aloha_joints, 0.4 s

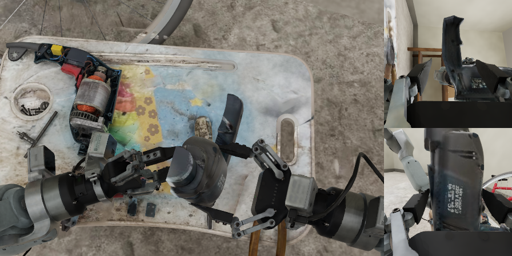R joints 4 34 -86 111 42 45 3, 332 56 247, 25 96 15, 96 -27 10, 80. L joints 8 -32 76 -84 -129 25 66, 384 78 163, 24 -95 19, 2 20 98, 69. Camera 117 71 960, 37 0 -93, -1 -100 0
[0.145, -0.560, 1.329, -1.462, -2.259, 0.441, 1.152, 0.75, 0.066, 0.590, -1.495, 1.940, 0.728, 0.783, 0.053, 0.86]

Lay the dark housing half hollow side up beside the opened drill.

[0.138, -0.587, 1.319, -1.500, -2.301, 0.419, 1.077, 0.76, 0.066, 0.590, -1.494, 1.940, 0.728, 0.783, 0.053, 0.42]
